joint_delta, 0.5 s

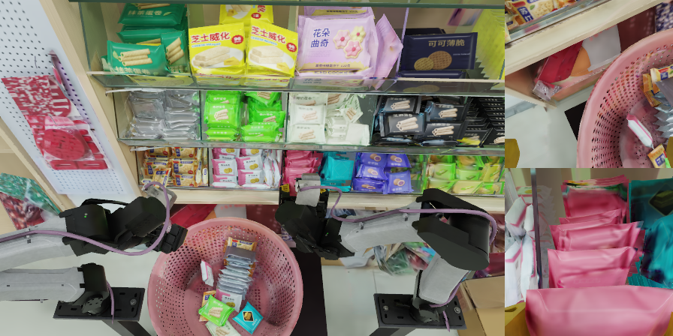R joints 70 98 46 15 65 33, 269 -108 138, 97 0 -25, 0 -100 1, 68. L joints -66 48 41 -51 -25 -34, 149 235 154, 58 -26 -77, -43 -90 -1, 88. Camera -263 14 954, 59 1 -81, 2 -100 0

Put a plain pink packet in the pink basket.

R593506568227439659497 L500500500501500500499
